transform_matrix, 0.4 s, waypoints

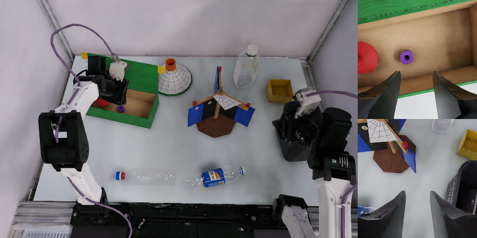R 244 -273 271, 85 33 -41, 36 -93 1, 36. L 432 282 112, 54 -26 -80, -41 -91 3, 41. Camera -180 27 983, 51 2 -86, 2 -100 -1
right matrix: 0.382 0.362 0.850 0.244 0.155 -0.932 0.327 -0.273 0.911 0.007 -0.412 0.271; gripper: 0.036
left matrix: 0.740 -0.407 0.536 0.432 -0.312 -0.913 -0.263 0.282 0.596 0.028 -0.802 0.112; gripper: 0.041

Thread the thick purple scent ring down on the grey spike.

right matrix: 0.381 0.360 0.851 0.244 0.151 -0.933 0.327 -0.273 0.912 0.004 -0.410 0.271
left matrix: 0.775 -0.284 0.564 0.431 -0.232 -0.959 -0.165 0.300 0.588 -0.003 -0.809 0.101; gripper: 0.042
